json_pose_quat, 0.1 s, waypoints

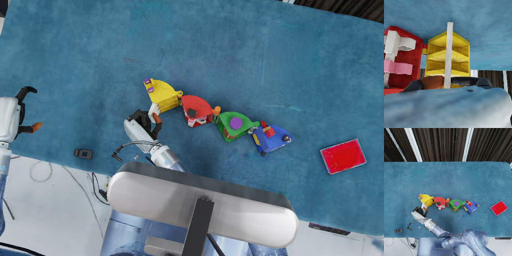R 416 166 104, 85 -13 -51, 12 99 -5, 8, tips 4 104 103, -8 114 130, -13 79 74, -29 85 66, -47 88 59. L 332 441 225, 46 -38 -80, 89 23 40, 77, tips 1 85 130, 13 154 135, 23 76 92, 36 81 76, 55 87 71. Camera 216 -5 1103, 18 4 -98, 23 -97 0
{"right": {"position": [0.416, 0.166, 0.104], "rotation": [0.493, 0.041, 0.867, -0.051], "gripper": 0.008, "thumb": [0.004, 0.104, 0.103], "index": [-0.008, 0.114, 0.130], "middle": [-0.013, 0.079, 0.074], "ring": [-0.029, 0.085, 0.066], "little": [-0.047, 0.088, 0.059]}, "left": {"position": [0.332, 0.441, 0.225], "rotation": [0.314, 0.619, 0.720, 0.007], "gripper": 0.077, "thumb": [0.001, 0.085, 0.130], "index": [0.013, 0.154, 0.135], "middle": [0.023, 0.076, 0.092], "ring": [0.036, 0.081, 0.076], "little": [0.055, 0.087, 0.071]}}

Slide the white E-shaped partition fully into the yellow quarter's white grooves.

{"right": {"position": [0.426, 0.164, 0.105], "rotation": [0.494, 0.041, 0.867, -0.052], "gripper": 0.000, "index": [-0.007, 0.114, 0.130]}, "left": {"position": [0.333, 0.440, 0.225], "rotation": [0.314, 0.620, 0.719, 0.006], "gripper": 0.085, "thumb": [0.001, 0.086, 0.129], "index": [0.013, 0.153, 0.135], "middle": [0.023, 0.076, 0.091]}}
